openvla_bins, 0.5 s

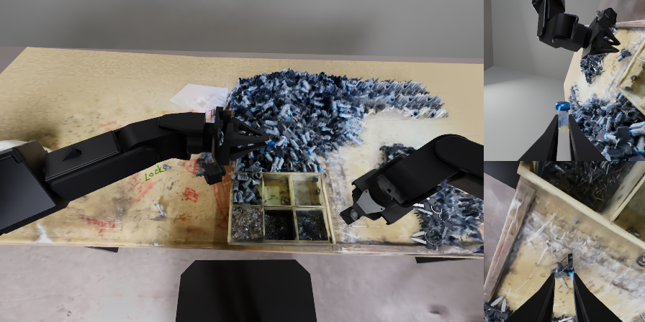R 282 111 509, -2 50 87, -49 -76 43, 20. L 40 -40 413, 100 3 7, -7 71 70, 11. Base. Camera 559, 1 -49 -87

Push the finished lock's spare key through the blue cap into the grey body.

130 125 128 129 129 128 51 128 129 127 128 128 128 10 128 128 128
